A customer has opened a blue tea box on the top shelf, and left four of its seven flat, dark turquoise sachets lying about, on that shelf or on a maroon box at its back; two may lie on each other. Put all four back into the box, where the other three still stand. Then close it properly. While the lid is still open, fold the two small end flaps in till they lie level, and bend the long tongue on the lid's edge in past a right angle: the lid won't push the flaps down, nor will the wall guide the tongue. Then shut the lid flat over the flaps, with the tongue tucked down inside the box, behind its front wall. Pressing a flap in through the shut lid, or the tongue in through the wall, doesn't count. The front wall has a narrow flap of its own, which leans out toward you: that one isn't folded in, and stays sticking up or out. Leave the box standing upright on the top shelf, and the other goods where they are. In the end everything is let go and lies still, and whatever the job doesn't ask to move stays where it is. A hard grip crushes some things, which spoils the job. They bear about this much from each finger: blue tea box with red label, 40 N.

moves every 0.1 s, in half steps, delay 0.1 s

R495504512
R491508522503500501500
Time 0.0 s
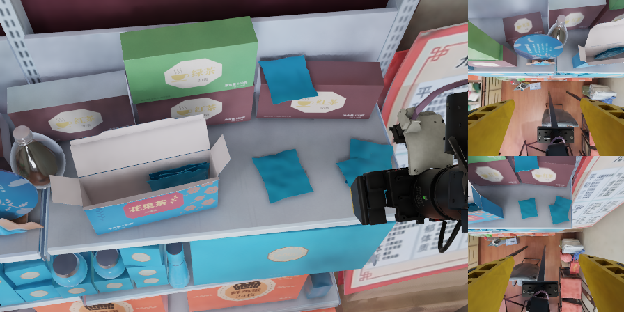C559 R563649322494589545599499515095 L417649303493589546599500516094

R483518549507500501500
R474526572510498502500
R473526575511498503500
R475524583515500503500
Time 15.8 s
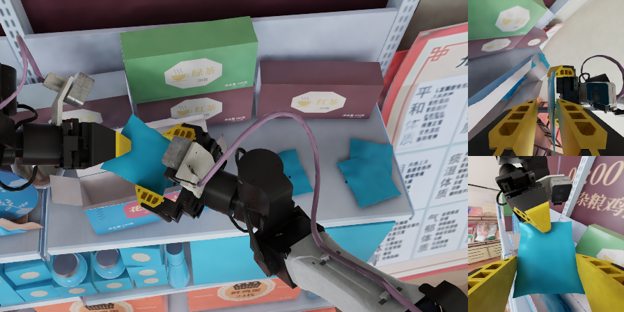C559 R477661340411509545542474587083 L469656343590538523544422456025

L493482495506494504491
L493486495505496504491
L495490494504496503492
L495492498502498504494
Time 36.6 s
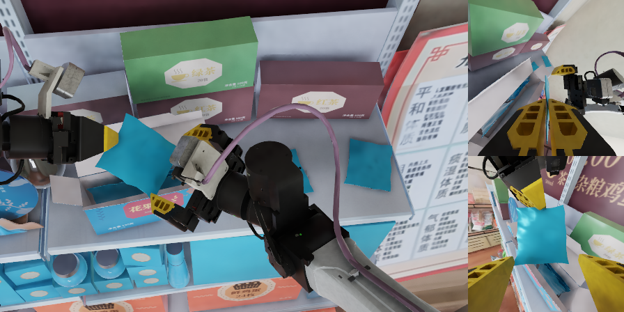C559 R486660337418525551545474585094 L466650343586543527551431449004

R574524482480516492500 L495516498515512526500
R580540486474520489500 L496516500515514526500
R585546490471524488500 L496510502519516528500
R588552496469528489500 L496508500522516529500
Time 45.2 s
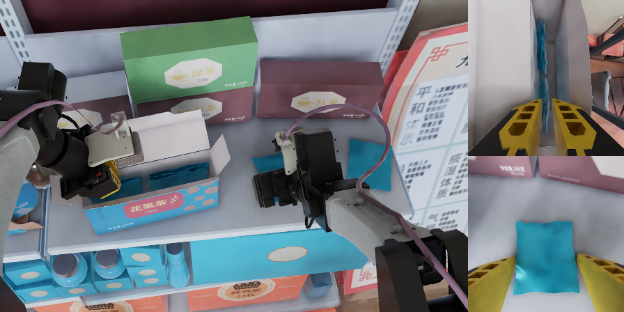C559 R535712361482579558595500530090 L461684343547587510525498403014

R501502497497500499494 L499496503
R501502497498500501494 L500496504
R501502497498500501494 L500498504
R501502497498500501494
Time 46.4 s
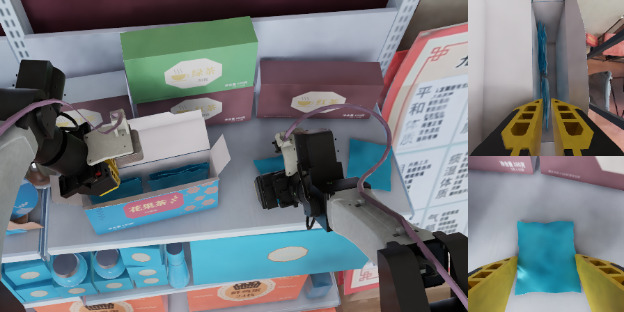C559 R536711358482582555595500531082 L461681343547587513525501403011

R517390476522488509500 L502424486510490488500
R519388481528486510500 L500450491499486485500
R511390481531482511500 L499472494490482480500
R500392478531476513500 L501478493484480477500
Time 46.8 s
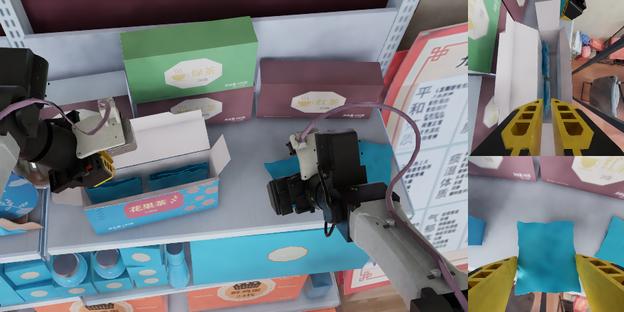C559 R540699351480580556594500534082 L461669341550584521529506404011

R493392474534474514500 L504478494482478473500
R483388475536470513500 L504478495480478470505
R472386476539470514500 L505486497477478469505
R464390478539468514500 L505488497476478470500
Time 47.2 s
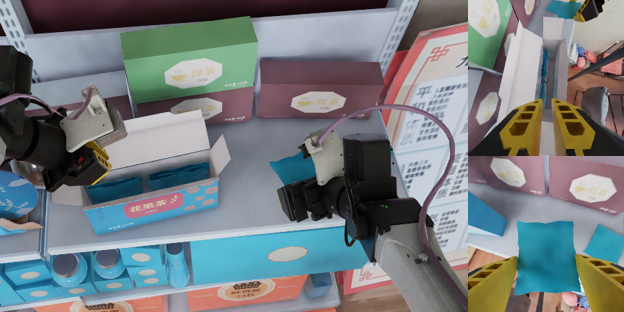C559 R541688346472574561591501541082 L461666341556580521537498407013

R454394476537468515500 L507490501474478471500
R443398477536468513500 L507492501473478469500
R441402481536468513500 L505494502474480471500
R426404484539468514500 L504492500473480469508
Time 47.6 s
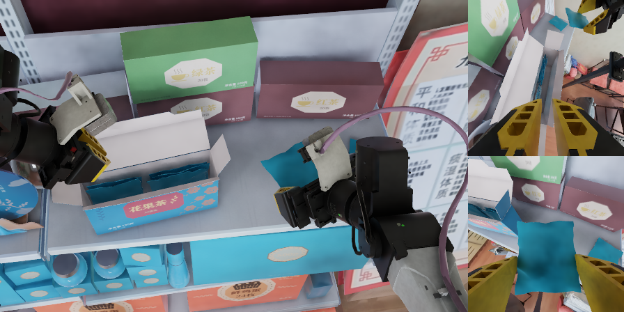C559 R536676340458565564584500554082 L461662340565573520546483413015

R419404487541468515500 L505490502473480469508
R417404491541468515500 L505490502476480470500
R412406500544470516500 L505488502476480470500
R408408505546470515500 L504488503474480471500
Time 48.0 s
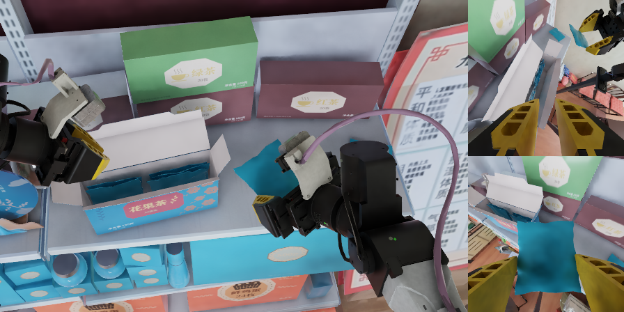C559 R525670336447559561575499566082 L461660340572566520551468420023

R403408507547470517500 L504488503473480469500
R400416515548472518500 L504488503473480469506
R399424523546474519500 L502488504473480469506
R396428524546474519500 L502488504473482469500
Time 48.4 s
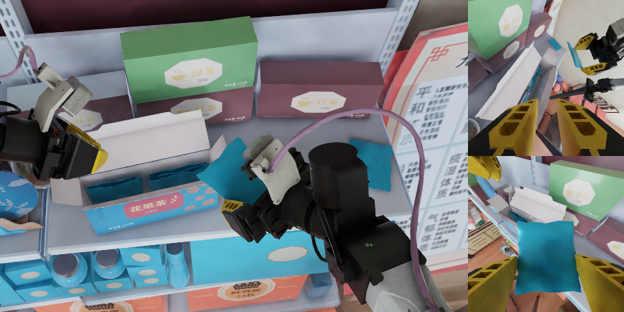C559 R511666334436551558564494577082 L461656340578559521553454429027

R427430524540482517500 L504494503478486475500
R428430526540484517500 L504494503478486475500
R422428529541482519500 L502494504478486475500
R410432530542480521500 L500488504477484473500
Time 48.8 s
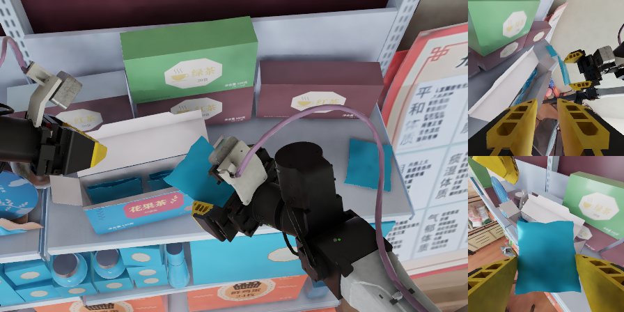C559 R499667335429546553556490582082 L461654340583552521552442438028

R424428528540482520500 L500488504485486479500
R435420527540486522500 L499488503485488480500
R441412526540486522500 L501486502489490483500
R439414525539486523500 L500478500492490484500
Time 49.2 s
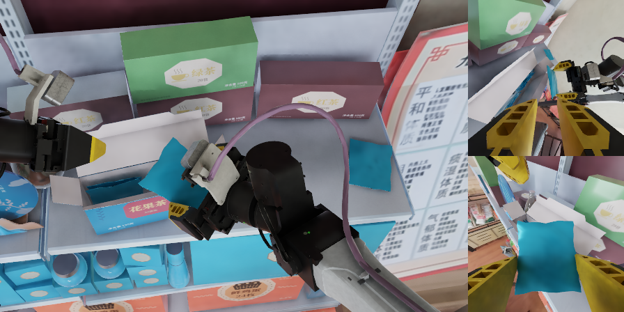C559 R490670336425544550549486586082 L461654341586547522551432447028

R444422522536488522500 L499480498493492486500
R452424520533488521500 L501480497495492487500
R459422517532490519500 L500480496499494489500
R461420516531490520500 L500480496499494489500
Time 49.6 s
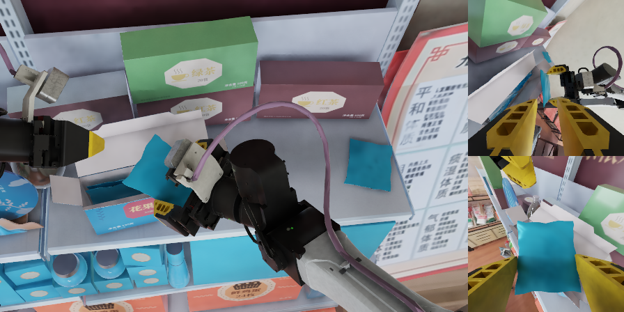C559 R484671338422541548545483587082 L461653341587543523549426453028

R461420516531490520500 L501478497500496491500
R461424516529490521500 L501480497500496491500
R463428515529490521500 L500482496500496491500
R468426512526492520500 L500484496501496493500
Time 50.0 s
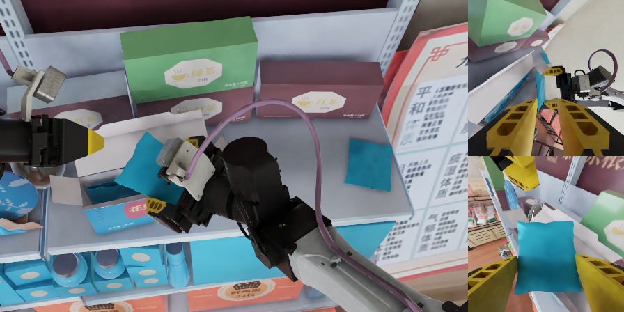C559 R481670339421539547544481588082 L461652341588541524547424455028

R474424511526494520500 L500486496
R478420509526494520500 L500486496
R479422511525494519500 L500486496
R480424510525494519500 L500488496
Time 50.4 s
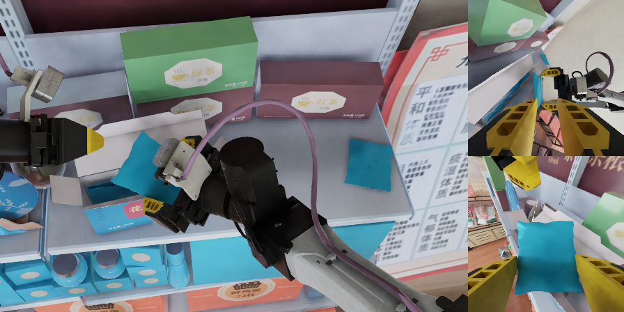C559 R480671339420538547543481588082 L461651341589539525546423457028

R480424510525496519500 L499492498
R482432509523496518500
R488448506518496513500
R494462505514498511500
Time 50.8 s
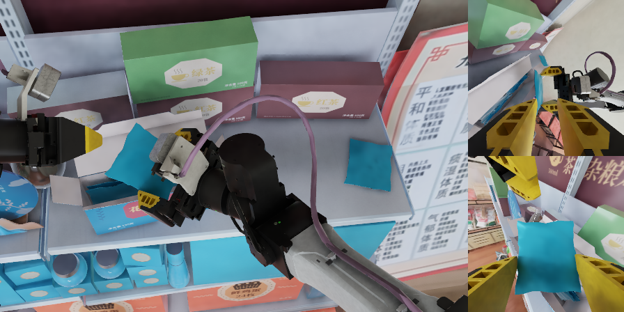C559 R478666340418533547542478588082 L461649341589538526546423456028

R497474504508500507500
R499486503505500504500
R501494502
hold
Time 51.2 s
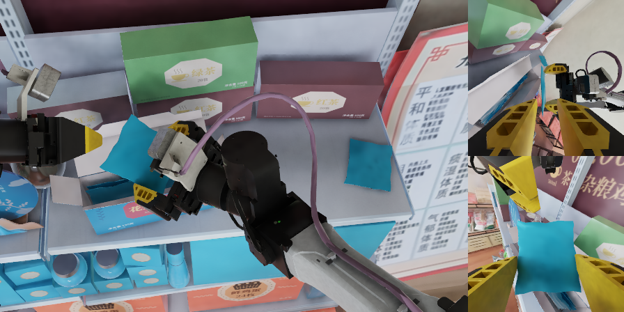C559 R477661340416526548542474587082 L461649341589538526546423456028

hold
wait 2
L508508503
L515512508
L535522516501498502495
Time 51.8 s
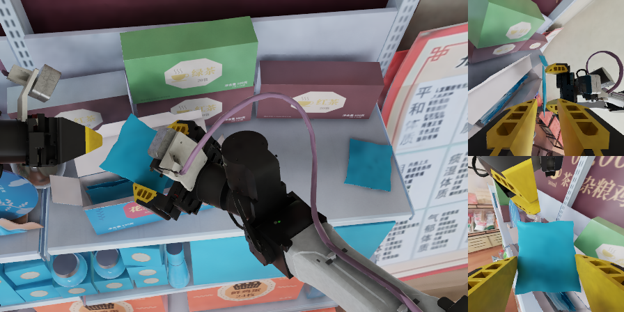C559 R477661340416526548542474587082 L461650341589538526546422457028

L551524521505498504495
L548512518507500505500
L529498517510498506500
L506492517510496506495
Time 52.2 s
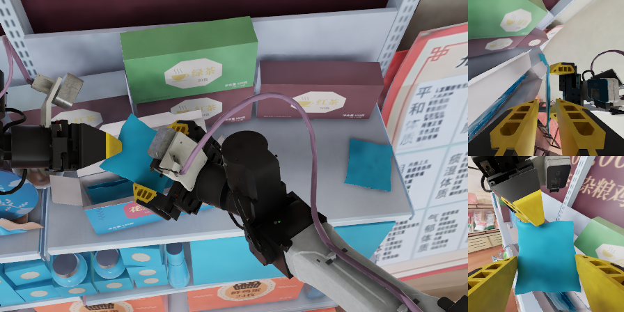C559 R477661340416526548542474587082 L467655342590537524544421458024

L498494510508496507495
L499496507506496508491
L500496504505498506491
L501498502504498507493
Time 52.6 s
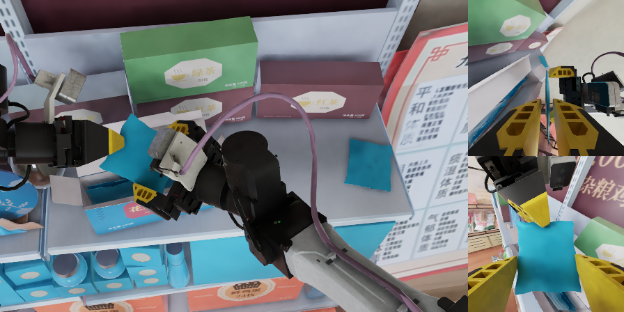C559 R477661340416526548542474587082 L467654343589537526545422457014

L501500502502498504495
L500500500501500502495
L500500500501500502495
hold
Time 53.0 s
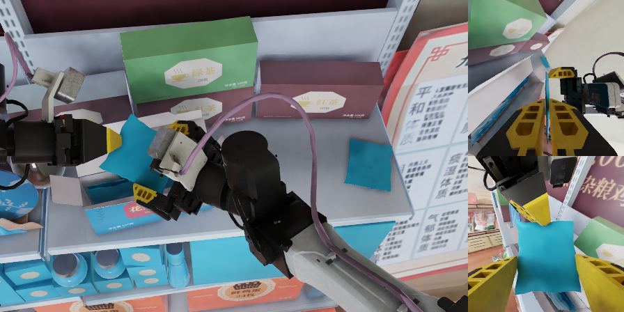C559 R477661340416526548542474587082 L467654344588538527547423456005

hold
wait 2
R502500499500502500514 L500502500500500500506
R500500500500502500513
R502500499500502500508
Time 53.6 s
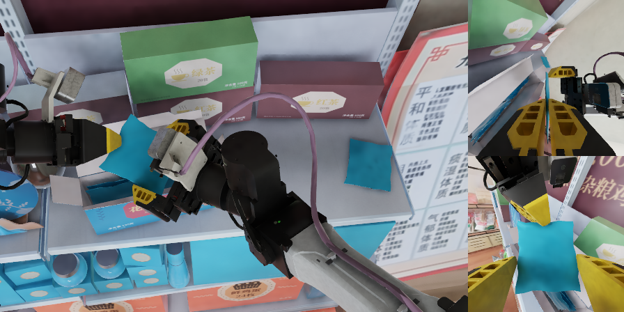C559 R477661340416526548542474587090 L467654344588539527548424456004

hold
hold
hold
R512498494 L502496499503502501500
R520496487 L502496499504504503500
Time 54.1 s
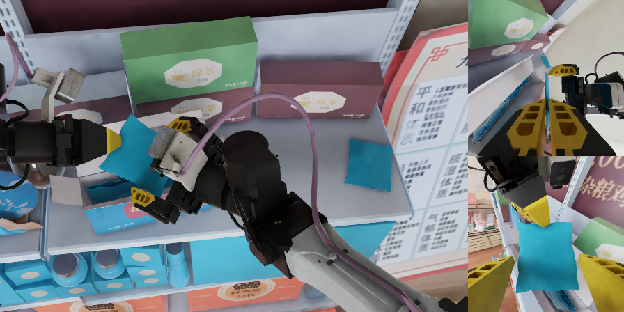C559 R477661340416526548542474587094 L467654344588539528548424456004

R548498480497504499500 L499492498509506509500
R570504475492508497500 L497488499514508513500
R562514481491508496500 L498492501512506514500
R564524494485514497500 L496500502511506517500
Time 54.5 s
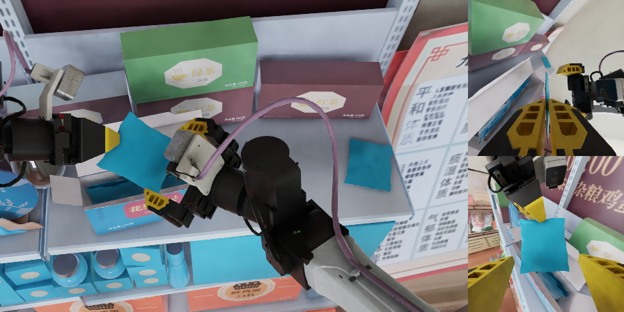C559 R484657338418524552546473585094 L467652343587541528549429450004

R568538501478522496500 L496508502510508520500
R568550506475524495500 L496506502510508520500
R575550511475530495500 L497508504511510521500
R579548513475532495500 L497518504509510522500
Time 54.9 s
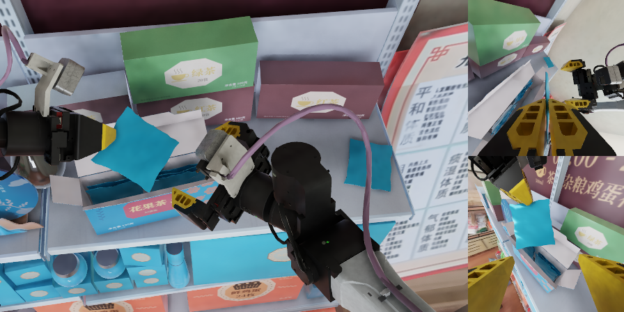C559 R495657337423527558554478581094 L466648343584545530553439442004

R572548513476530497500 L498522505506510521500
R575552515475532495500 L498522505506510521500
R578556516473534496500 L496522506507510523500
R570554514476530497500 L496522506506510521500
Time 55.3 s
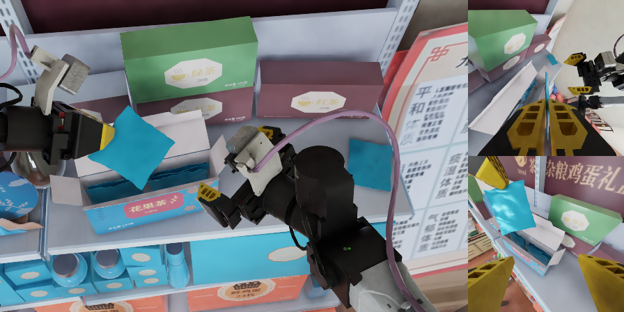C559 R506660340433533567566485573094 L466647343581551530556450434004

R574558516474532498500 L496522505507510523500
R576560517474532498500 L496524505507512523500
R568558514476530497500 L497524504505510522500
R571560515476532497500 L498524505505512522500
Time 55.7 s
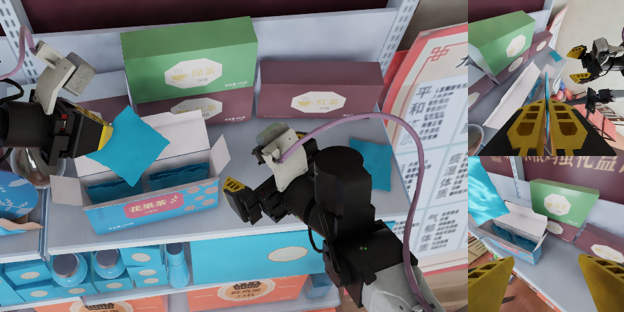C559 R518665343445540574578491562094 L465646343577556531557462427004

R573562514476532497500 L497526504506512524500
R568558514477530498500 L496526505505512522500
R572564517476532497500 L495528503505512522500
R573570519474534498500 L496528505506514524500
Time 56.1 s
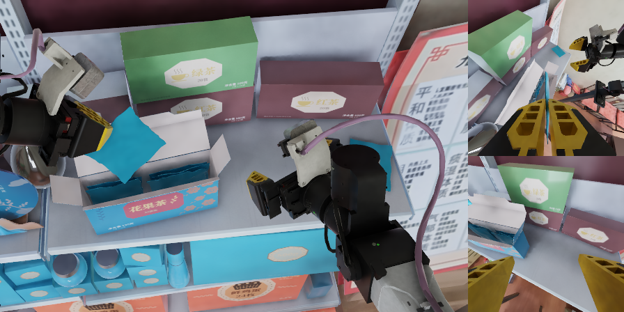C559 R528669346458547578587495550094 L465645342572562531556474422004

R565570518474530498500 L497530504502512521500
R569576521474532498500 L497530504503514523500
R570576523472532499500 L496532502504514525500
R565568521477530498500 L496532502503512523500
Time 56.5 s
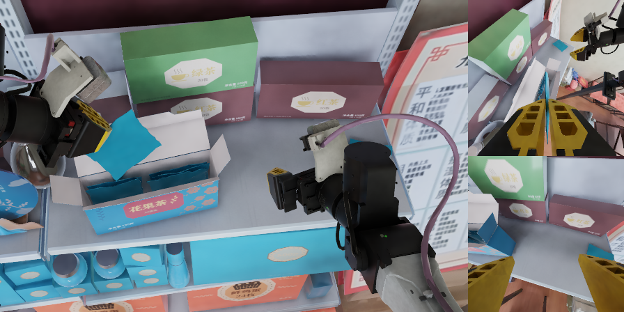C559 R539676349471554579594499535094 L464645342567567531553486416004

R567566522477532498500 L496534500503514523500
R569558525477534498500 L495532498504514525500
R563552526479530499500 L496528500503514523500
R566552529479532499500 L495532498503516523500
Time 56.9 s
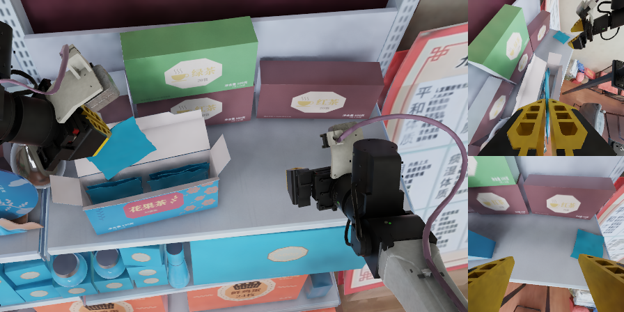C559 R549685352484563576598502520094 L464647341562572531548496412004

R570554527479534499500 L495534496504516525500
R565552525481532498500 L494538496500514522500
R567554526479532498500 L494542492499516525500
R565554525479532499500 L492538488499516525500
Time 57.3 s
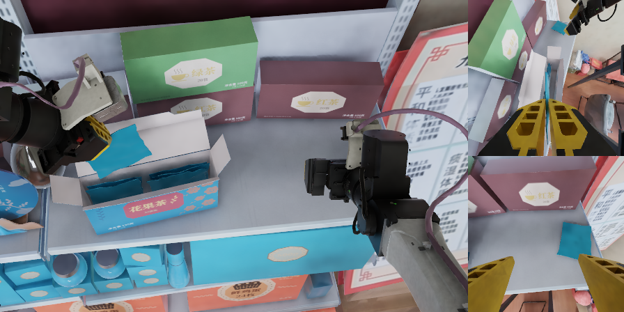C559 R558690356495569573600503505094 L464648341557576530542504409004

R564552523481530498500 L493538486498516523500
R547542512486522498500 L493530486497510517500
R538538508486518498500 L494524483498510514500
R534534509486516498500 L494518483500508513500
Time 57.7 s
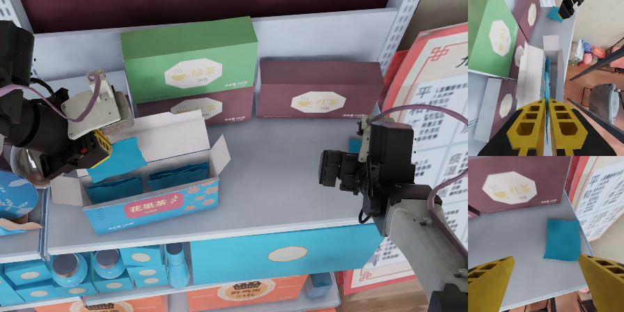C559 R567696359505574567600502491094 L463653340552581527534509406004

R536534513486516498500 L494512485502508513500
R533536508486516498500 L496510488501508511500
R529536503488514499500 L498510492500506509500
R525534501488512499500 L498512492500506509500
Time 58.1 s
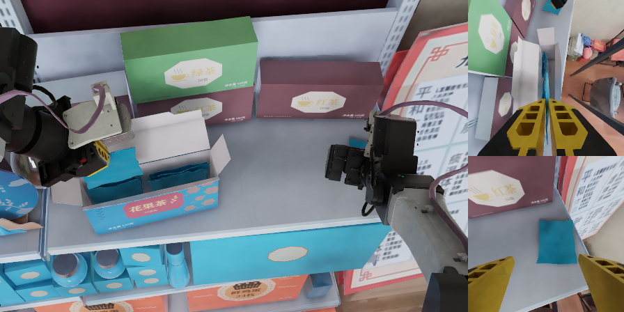C559 R571698361510576564599501483094 L462655337548584525529511405004

R524532503488512499500 L497512490499504507500
R525530505488510499500 L498510492499504507500
R523532506490510498500 L498506492502504508500
R519530502490508498500 L499506494501504506500
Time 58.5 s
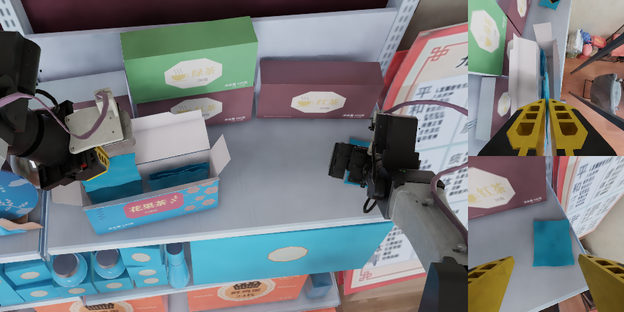C559 R573700362513578562598501478094 L462657336547585523526512404004

R514528497490506498500 L500504496
R510524497493504499500
R509522500493502499500
R509522500493502499500
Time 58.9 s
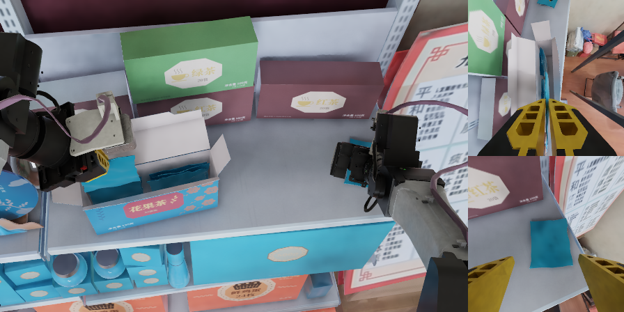C559 R574701362514578560597501477094 L462657336546586523524513404004

R509522500493502499500
R508520498493502499500
R504512495
R502504499
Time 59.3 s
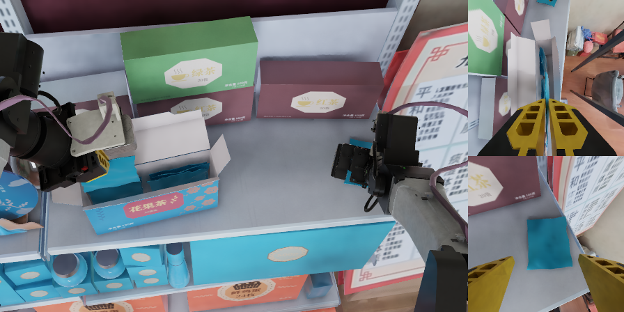C559 R575703362515580558597500476094 L462657336545586523524513404004

hold
hold
hold
hold
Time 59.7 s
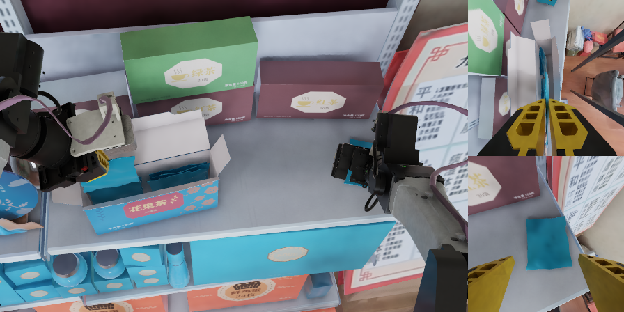C559 R576703362515580558597500475094 L462657336545586523524513404004

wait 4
R500502500 L499510503497498499500
R500504500 L500518504493498499500
R502508504 L499540512487498497500
R503510505502498499500 L497564517479498495500
R505514511502496499500 L498586523474496493500
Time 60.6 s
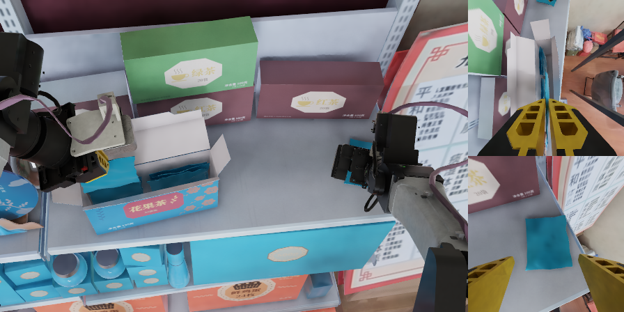C559 R576704362515581557597500475094 L462658336545587522524512404004

R507514514504494500500 L498600526471496492500
R505510513504494500500 L500576518478498493500
R501510515504492500500 L498564519485496492500
R497510515505492502500 L496556518491496491500
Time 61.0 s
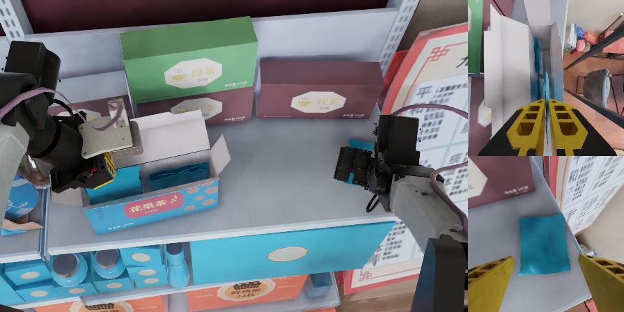C559 R578707363516581556597498475094 L462669338545589513524502403004

R495510516505492502500 L495554516491496491500
R496510513505492502500 L495556516494496492500
R495506512505492502500 L496550518494498492500
R494506510505494502500 L497548515495498494500
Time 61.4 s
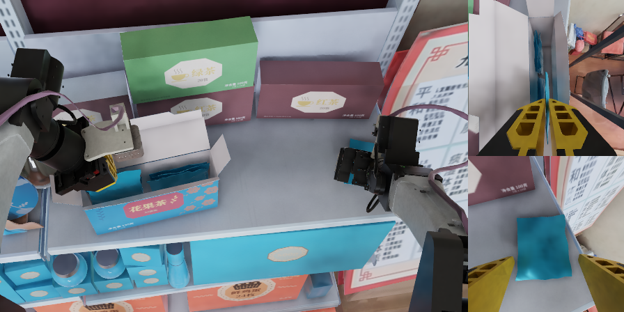C559 R578709364515581556597498477094 L462675340545589511525499403004

R493506508504494503500 L497540515496498493500
R492508506504494503500 L497540511495498494500
R491512505504494503500 L496540509494498492500
R493514504504494503500 L496540506495498494500
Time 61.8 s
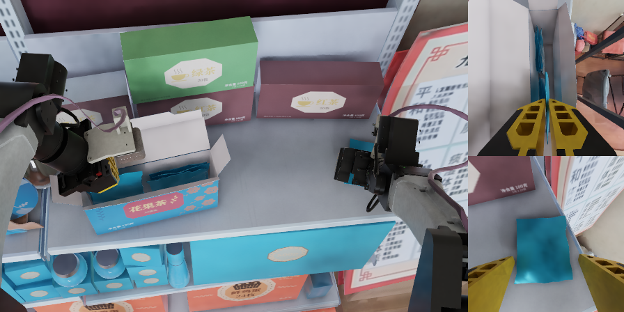C559 R578710365515581557597498477094 L462678341545589511525499403004

R492516502504496503500 L496544505494498492500
R493516499 L496538505495498494500
R492514497 L496526505496498493500
R492512497 L497518504496498493500
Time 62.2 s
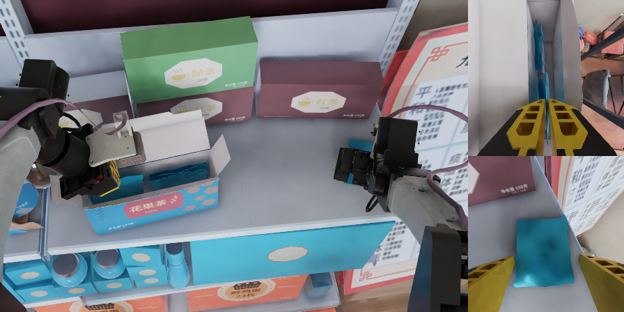C559 R578710365515580558597498477094 L462682341545589510525498403004

R492510497 L496518502496498493500
R492510497 L498518501495498494500
R492508497 L498518501495498494500
R494504501 L498514501495498494500
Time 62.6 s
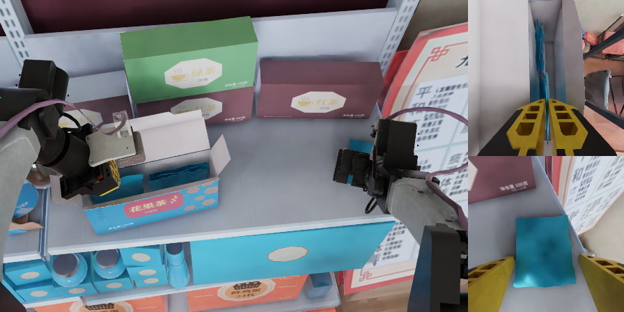C559 R578711365514580558597499478094 L461682342546588511525498403004

R496502502 L500514500495500496500
L500512500
L502508499
hold
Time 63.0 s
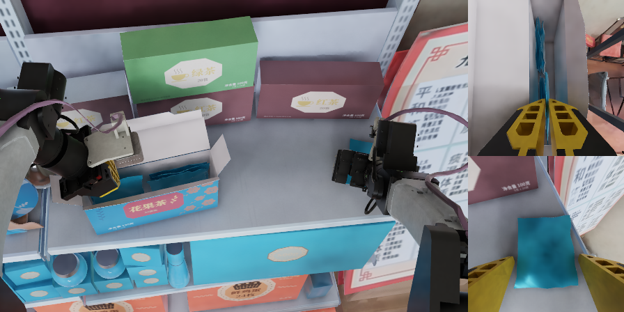C559 R577712365513580559598500479094 L461684342548587509526496404004

hold
hold
hold
R499500498500500500495 L500498500500500500514
R499500498500500500495 L500498500500500500506
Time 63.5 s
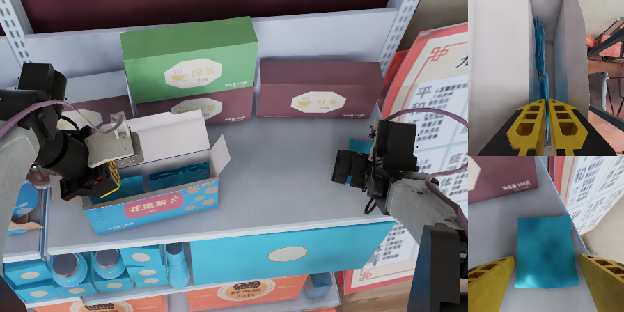C559 R577712365513580559598500479093 L461684342548587509526496403006

R499500498500500500494
R500500500500500500494
R500500500500500500494
R500500500500500500494
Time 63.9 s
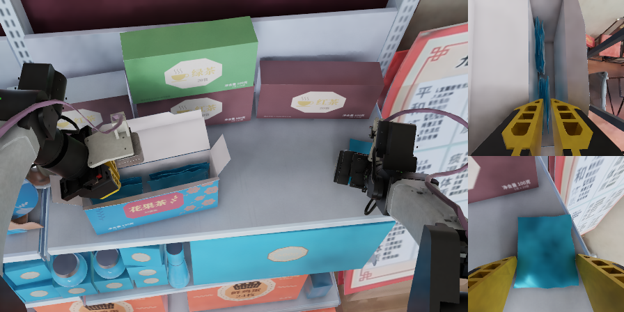C559 R577712365513580559598500479086 L461684342548587509526496403010

R500498500500500500494
R500498500500500500494
R500500500500500500494
R500500500500500500495
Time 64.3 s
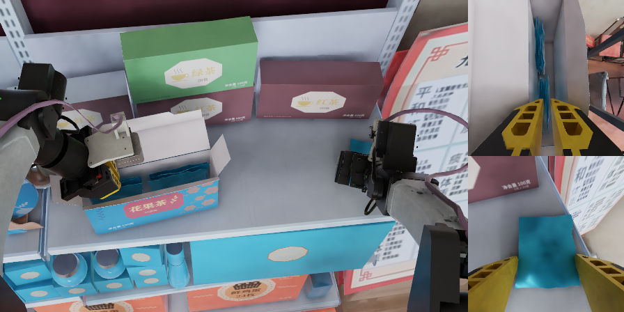C559 R577712365513580559598500479082 L461684342548587509526496403010

R500498500500500500507
R500490496 L499490498503500501500
R498480492 L499480498505500502500
R492456484500498500500 L499456494513500500500
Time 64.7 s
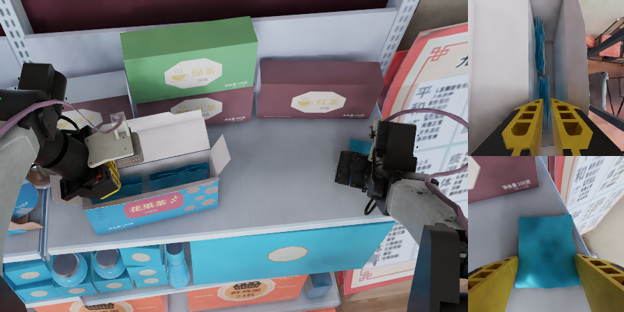C559 R577712365513580559598500479082 L461684342548587509526496403010

R486430473502496499500 L499430489521500501500
R463408467509484500500 L500410487523496497500
R440396466518472500500 L500396482523494493500
R422410466521464501500 L501414484511488487500
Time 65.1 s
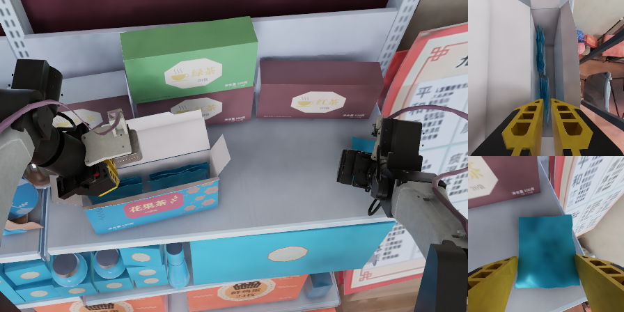C559 R575704362512579561598500482082 L461678341549586514526501403010

R416426467519462502500 L499438489500484482500
R425440473517466503500 L500456491494482480500
R429440476517468503500 L502464490490480480500
R428434478519466502500 L503468492489480479500
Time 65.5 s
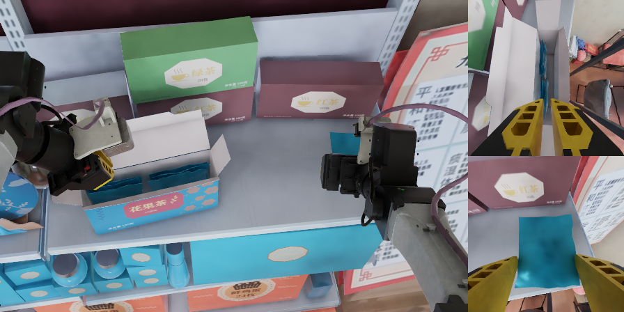C559 R564693357500573568600501499082 L461671340554583518531500405010

R428430478520468503500 L505466493488480477500
R426428478521466502500 L504466495488480477506
R425430476521466502500 L504466498487480475506
R426434475520466503500 L505470497486480478500
